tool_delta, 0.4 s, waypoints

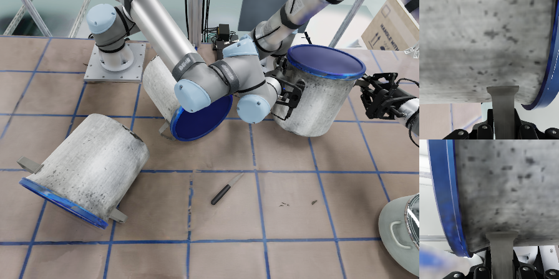R 284 547 593, 50 32 81, -5 94 -34, 22. L 550 544 555, -21 32 92, 6 -94 34, 22. Camera 795, 5 87 49, 100 -6 0

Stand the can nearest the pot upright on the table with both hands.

R512525470500500500478 L511475470500500500478
